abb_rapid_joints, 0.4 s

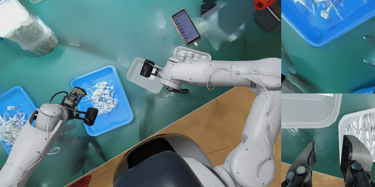R joints -3 -37 -17 -105 -18 19 69, 376 -253 108, 11 -11 -99, 65 -74 15, 32. L joints -6 -49 30 -88 96 -35 9, 454 156 123, 16 -33 -93, -58 73 -36, 120. Camera 260 -40 1360, 8 -5 -100, -48 -88 0
T_ROB_R: MoveAbsJ [-2.9,-37.2,-17.4,-105.1,-18.1,19.2,68.7], vmax, fine, tool0;
T_ROB_R: g_MoveTo 32.5;
T_ROB_L: MoveAbsJ [-6.0,-49.4,30.0,-88.1,95.6,-35.0,8.8], vmax, fine, tool0;
T_ROB_L: g_MoveTo 120.4;

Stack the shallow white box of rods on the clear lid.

T_ROB_R: MoveAbsJ [-3.2,-29.9,-21.5,-110.9,-24.7,18.5,66.2], vmax, fine, tool0;
T_ROB_R: g_MoveTo 31.5;
T_ROB_L: g_MoveTo 120.6;
